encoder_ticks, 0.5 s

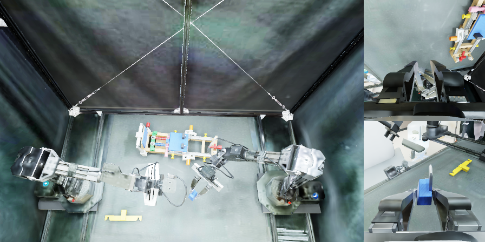R joints -23 5 38 87 63 -126, -36 -53 163, -71 61 -36, 67 74 -6, 23. L joints -8 -10 19 15 54 -9, -12 73 224, 14 -48 -87, 98 -5 18, 21. Camera -215 28 1236, 44 -2 -90, 1 -100 3
1783,2103,2476,3036,2759,618,23,1956,1938,2266,2215,2661,1943,21

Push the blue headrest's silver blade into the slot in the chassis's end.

1749,2169,2452,3223,2769,524,9,1998,1951,2240,2236,2639,1808,20
